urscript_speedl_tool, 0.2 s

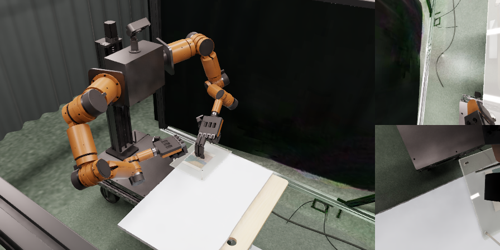R -66 1260 1536, 14 97 22, -98 10 15, 0, tips -93 -89 131, -85 -94 128, -43 -76 100, -37 -90 42, -19 -109 34. L 130 1319 1742, 16 91 39, 25 35 -90, 151, tips -95 46 167, -185 204 102, -161 229 98, -37 91 43, -18 109 35. Camera 1351, 0 56 83, 100 0 0

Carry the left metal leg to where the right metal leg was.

speedl(in_tool([-0.022, 0.012, 0.012, -0.06, -0.21, 0.20]), a=5) # right
rq_move(255) # right
set_thumb([0.000, 0.000, 0.000]) # right
set_index([0.000, 0.000, 0.000]) # right
set_middle([0.000, 0.000, 0.000]) # right
set_ring([0.000, 0.000, 0.000]) # right
set_little([0.000, 0.000, 0.000]) # right
speedl(in_tool([0.000, 0.000, 0.000, 0.00, 0.00, 0.00]), a=5) # left
rq_move(0) # left
set_thumb([0.000, 0.000, 0.000]) # left
set_index([0.000, 0.000, 0.000]) # left
set_middle([0.000, 0.000, 0.000]) # left
set_ring([0.000, 0.000, 0.000]) # left
set_little([0.000, 0.000, 0.000]) # left
